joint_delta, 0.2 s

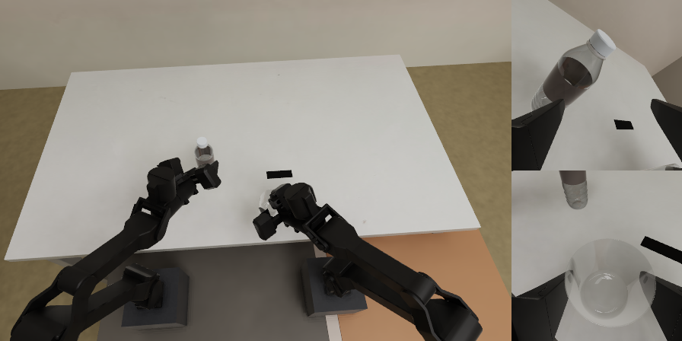R joints 38 44 17 -11 0 5, 208 -88 87, 62 48 -62, 56 -82 -7, 63. L joints -25 60 21 19 4 -39, 303 92 148, 81 -46 -35, -18 -77 61, 86. Camera -133 -32 856, 51 -2 -86, -7 -100 -1

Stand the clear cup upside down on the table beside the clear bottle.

R475519492599469643492 L495501445622540335500
